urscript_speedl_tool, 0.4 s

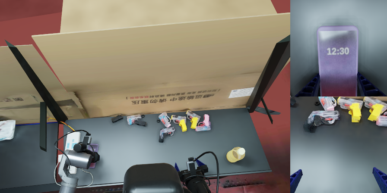R 197 1263 189, -17 61 77, 97 0 22, 103. L -315 1352 234, 2 97 26, 100 0 -6, 56. Camera 1365, -1 91 41, 100 1 0

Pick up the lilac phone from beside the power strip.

speedl(in_tool([0.000, 0.000, 0.000, 0.00, 0.00, 0.00]), a=5) # right
rq_move(0) # right
speedl(in_tool([0.001, 0.000, -0.001, 0.00, 0.01, 0.00]), a=5) # left
rq_move(219) # left
